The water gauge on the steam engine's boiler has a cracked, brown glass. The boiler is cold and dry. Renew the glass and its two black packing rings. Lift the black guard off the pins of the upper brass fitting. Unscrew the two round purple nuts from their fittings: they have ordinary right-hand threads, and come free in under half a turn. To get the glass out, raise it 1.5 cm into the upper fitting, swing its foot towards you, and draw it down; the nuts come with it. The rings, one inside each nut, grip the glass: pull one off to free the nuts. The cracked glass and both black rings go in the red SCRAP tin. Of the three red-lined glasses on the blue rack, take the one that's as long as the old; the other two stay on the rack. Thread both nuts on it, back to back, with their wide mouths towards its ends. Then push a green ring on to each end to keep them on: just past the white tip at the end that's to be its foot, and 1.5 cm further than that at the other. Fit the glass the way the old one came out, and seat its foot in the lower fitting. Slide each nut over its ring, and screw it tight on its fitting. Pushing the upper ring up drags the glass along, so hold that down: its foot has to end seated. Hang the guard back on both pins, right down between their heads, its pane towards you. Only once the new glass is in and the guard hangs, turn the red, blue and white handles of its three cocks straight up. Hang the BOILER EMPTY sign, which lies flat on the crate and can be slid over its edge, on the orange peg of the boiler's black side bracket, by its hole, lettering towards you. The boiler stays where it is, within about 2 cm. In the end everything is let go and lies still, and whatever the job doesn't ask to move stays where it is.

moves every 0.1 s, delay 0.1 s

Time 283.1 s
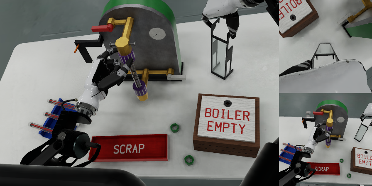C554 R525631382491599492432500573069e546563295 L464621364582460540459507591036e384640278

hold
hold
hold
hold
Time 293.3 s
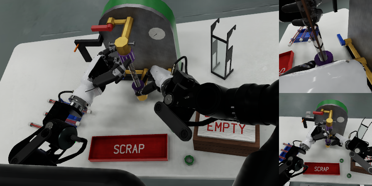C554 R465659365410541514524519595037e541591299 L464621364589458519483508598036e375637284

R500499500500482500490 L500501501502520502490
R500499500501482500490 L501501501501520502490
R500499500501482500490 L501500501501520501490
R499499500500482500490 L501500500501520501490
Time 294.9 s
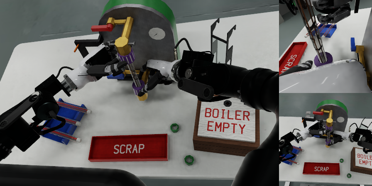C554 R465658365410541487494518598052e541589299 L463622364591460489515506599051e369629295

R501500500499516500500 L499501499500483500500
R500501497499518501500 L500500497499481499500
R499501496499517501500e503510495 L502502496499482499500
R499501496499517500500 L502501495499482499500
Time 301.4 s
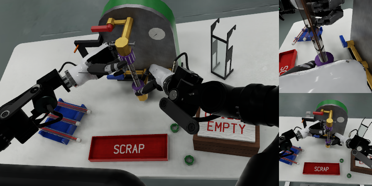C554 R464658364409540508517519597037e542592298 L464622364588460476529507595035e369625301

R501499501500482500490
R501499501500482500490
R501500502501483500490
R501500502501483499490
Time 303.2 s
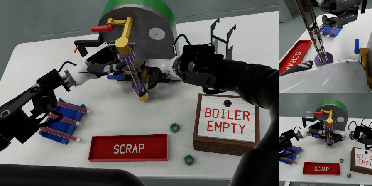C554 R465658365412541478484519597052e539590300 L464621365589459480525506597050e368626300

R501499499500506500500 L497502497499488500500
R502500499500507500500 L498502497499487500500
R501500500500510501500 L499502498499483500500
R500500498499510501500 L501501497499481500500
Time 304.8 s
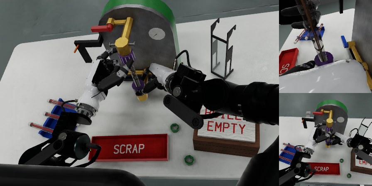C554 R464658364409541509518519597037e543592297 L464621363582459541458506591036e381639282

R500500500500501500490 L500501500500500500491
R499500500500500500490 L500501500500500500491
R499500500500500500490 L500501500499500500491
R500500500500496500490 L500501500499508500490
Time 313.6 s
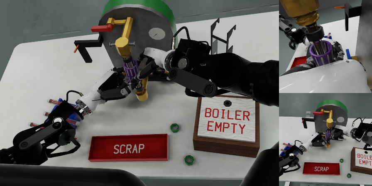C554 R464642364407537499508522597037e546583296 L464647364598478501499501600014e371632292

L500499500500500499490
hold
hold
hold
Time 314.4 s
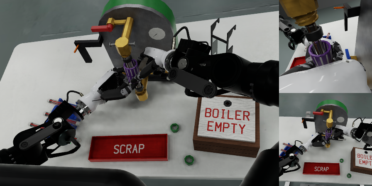C554 R464642365407538500509522597051e546583296 L464647364597478501499501600014e371632292

R499501498499499500505
hold
hold
hold
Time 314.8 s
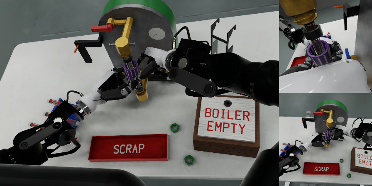C554 R465643365407538500509522597052e547583296 L464647364597478501499501600014e371632292

R504497499
R510495499
R515494501
R515493502 L500498500
R515493502 L500496500
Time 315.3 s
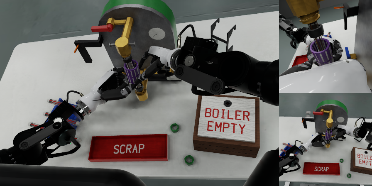C554 R469641364407538499508523597052e549581294 L464647364597477501499501600014e371632292

R515493502 L500495500
R512494502 L500494500
R508495501 L499493501
R506496501 L498495501
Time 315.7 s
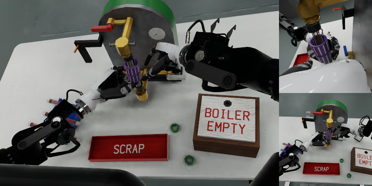C554 R473639364407538499508523597052e551580292 L465644363597477500500501600014e370632292

R506497501 L498496502
R507496501 L498497496493500502490
R508496501 L497497491487499503490
R505493497501499500500 L496498491489499502490
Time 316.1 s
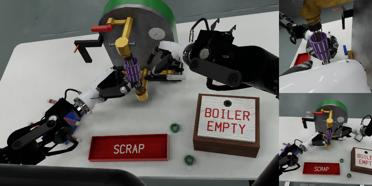C554 R475638364407538499508523597053e552579291 L465643361598480503499511599014e367631292

R502490492501498499500 L496498493492500501490e489495501
R501488490502498498500 L496498494492500502490e490494502
R501490493 L497499496494500502490
R502490493502499499496 L498503498
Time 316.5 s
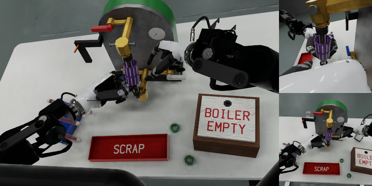C554 R475635361408539497506521598053e554576289 L464643358598482505500523597014e364630291

R503490491501498499500 L498507499
R504489491502498498500 L498510499
R503491493 L499510499
R503490492501498499500 L499510499
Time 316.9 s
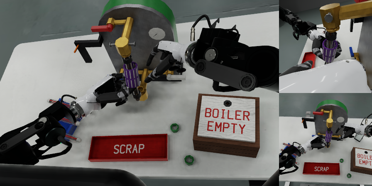C554 R476632357409541495504519598053e556574286 L463645357598481505500523597014e364630291

R503490491501498499500 L499510499
R503489490502498498500 L498511499
R503491492 L498510499
R502490492502499499495 L498508498
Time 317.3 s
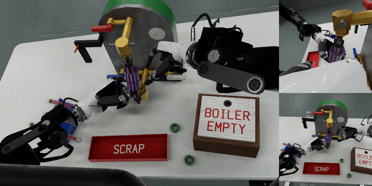C554 R476628353410542493501518598053e558571283 L463649357598481505500523597014e364631290

R501490490502498499495 L499505498
R501490490502498498500 L499504498
R502492492 L499504499
R498492492501498498500 L496503495502500501490
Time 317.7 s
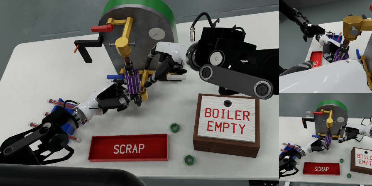C554 R476625348411544492499516599049e559569281 L463650355598481505500523597014e364631289

R495492491501498498500 L493503492504500500490
R493491490502497499500 L491503490504501500490
R494493493 L492504492503501500490
R492496496502499499500 L492503493503501500490
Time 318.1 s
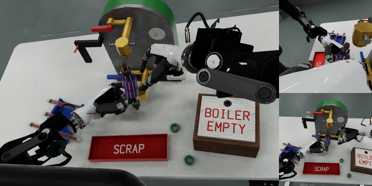C554 R474622345412546489496515599049e559568280 L461650352598480502501517598014e362631286

R489497496501498498500 L492503492503501500490
R487498495501497498500 L492502492504501501490
R487498496 L493502492504500501490
R492498497 L495502496
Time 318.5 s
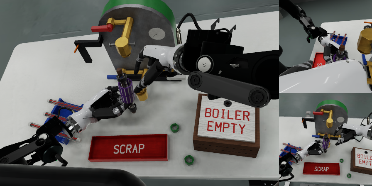C554 R470622343413548489495514599049e558567282 L459650349598479500503512599014e360631284

R492499499501498499500 L495502496501500500490
R492500500 L494501495502501500490
R491500500501498499500 L494502495502501500490
R492500500e493493506 L495501496502500501490
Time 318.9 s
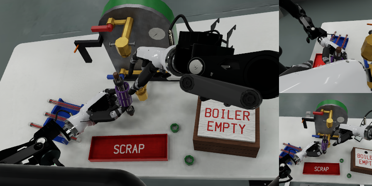C554 R466622343414549487493513599049e556567284 L457650347598478498504509599014e358631283

R493500500501499499500e493492506 L496502496502500501490
R492497501 L496501496
R493500500501498500500 L496502496502500500490
R495501499 L496502497
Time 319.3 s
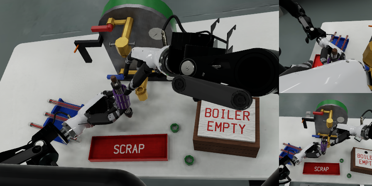C554 R464622343414549486491512599049e555565286 L456649345597478497505506600014e357630282

R498501500 L497503498
Re497493502 L498501497501501501490
Re497491501 L498500497
R499496502 L498501497502500501490
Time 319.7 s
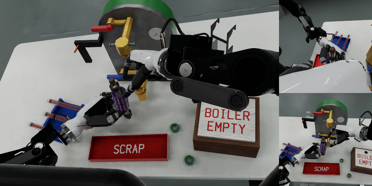C554 R463623343414549486491513599049e554565287 L455649344597478496505505600014e357630281

R499498501 L498501497
L498501497501500500490
L498500497
L498501497502500501490
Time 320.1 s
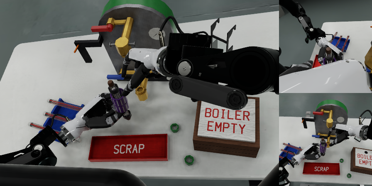C554 R463622343414549486491512599049e553563287 L455649342597477495506503600014e356630280

L498501497
Re497493501 L498501497501500500490
Re497493501 L498501497501501500490
R499496501 L498502498
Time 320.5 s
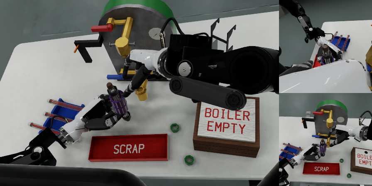C554 R463622343414549486491512599049e553562287 L455648341597477494507501600014e356630280

L498502500
R501502500 L498502500
L498502500
hold
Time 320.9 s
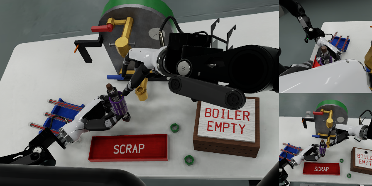C554 R463622343414550486491512599049e553562287 L455649340597477494507501600014e355630280

hold
hold
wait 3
R497502499500500499500
R494504498
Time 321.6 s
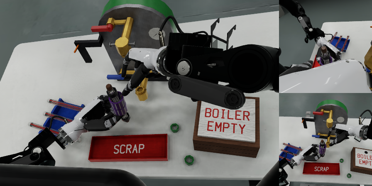C554 R463622343414550486491512599049e552562288 L454649341597477494507501600014e355630279

R492505497
R492505497
R493505497500500498500
R494505497e492495506
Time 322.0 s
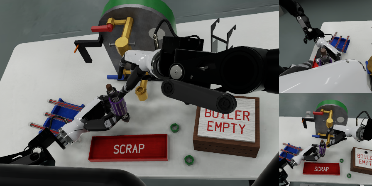C554 R460624343415551487492512599049e550562290 L454649341597477494507501600014e355630279

R494503497
R493500498
R495502498
R496502498
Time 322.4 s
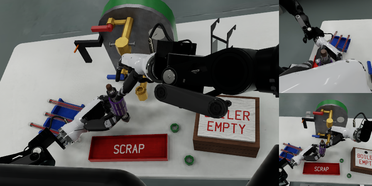C554 R458625342415551487492512599049e548561292 L454649341597477494507501600014e355630279

R496503499e494495503
R496503499e494494503
R495499499
R497500499
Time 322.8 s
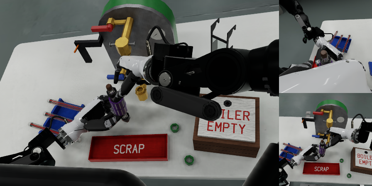C554 R457626342415551487491512599049e547560293 L454649341597477494507501600014e355630279

R497503499
R497503499
R497503499
R498503499e494495502
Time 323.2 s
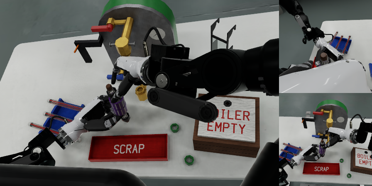C554 R455626342415551486491512599049e545560294 L454649341597477494507501600014e355630279

R497503499e494494503
R495499499
R497500499
hold
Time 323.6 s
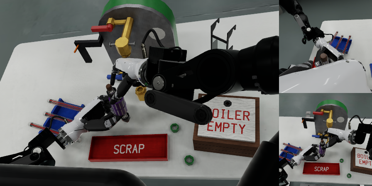C554 R454627341415551486491512599049e544559295 L454649341597477494507501600014e355630279

R500501499500499500463
R500501500500500500463
R501501500500500500489
R501500500500500500490
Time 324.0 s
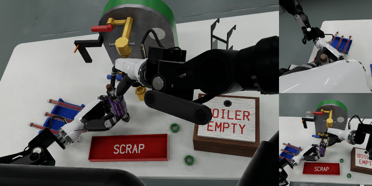C554 R454627341415551486491512599024e544558294 L454649340597478494507501600014e355630279

R501500500500500500490
R500500500500500500490
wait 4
R500494500
R500488500
R500481500
R500478500
R500476501
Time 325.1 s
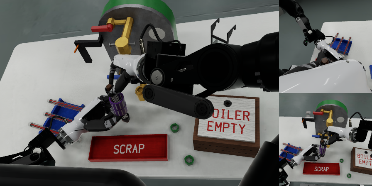C554 R454621341415551486491513599024e544555293 L454649340597478493507501600014e355630279

R499476501e498482491
R505487499501499499490e500485491
R509496498502498498490
R512503496501499498490
